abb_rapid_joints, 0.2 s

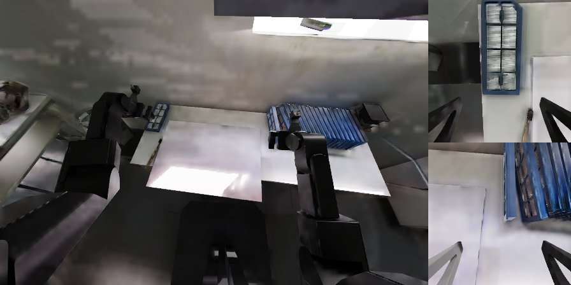R joints 1 6 0 -107 -5 -2 72, 506 -228 139, 55 -1 -83, 0 -100 1, 99. L joints 28 -25 3 60 21 -22 -72, 633 407 115, 34 -4 -94, -12 -99 0, 99. Torso joints 31. Base. Camera 218 26 634, 47 5 -88, 4 -100 -3
T_ROB_R: MoveAbsJ [0.9,6.0,0.5,-106.7,-5.2,-1.9,72.0], vmax, fine, tool0;
T_ROB_R: g_MoveTo 99.2;
T_ROB_L: MoveAbsJ [28.3,-25.2,3.3,59.8,21.2,-21.9,-71.7], vmax, fine, tool0;
T_ROB_L: g_MoveTo 98.9;
Set_torso [30.5];
Set_base [0.0,0.0,0.0];

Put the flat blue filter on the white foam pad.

Set_base [9.7,-1.8,0.0];
